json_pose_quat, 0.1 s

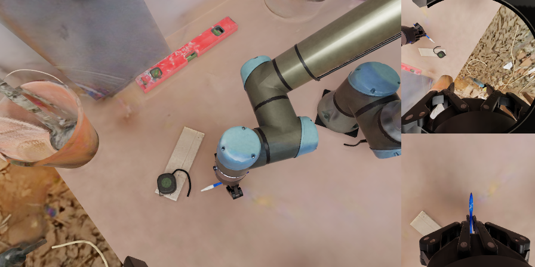R 277 69 80, 0 0 -100, -69 73 0, 9. L 375 374 419, 47 2 -88, -2 100 2, 87. Camera 277 245 877, 14 -33 -93, -93 -37 -1
{"right": {"position": [0.277, 0.069, 0.080], "rotation": [0.001, -0.369, 0.929, 0.002], "gripper": 0.009}, "left": {"position": [0.375, 0.374, 0.419], "rotation": [0.244, -0.009, 0.970, 0.011], "gripper": 0.087}}

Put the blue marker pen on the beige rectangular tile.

{"right": {"position": [0.318, 0.055, 0.080], "rotation": [0.001, -0.435, 0.900, 0.002], "gripper": 0.000}}
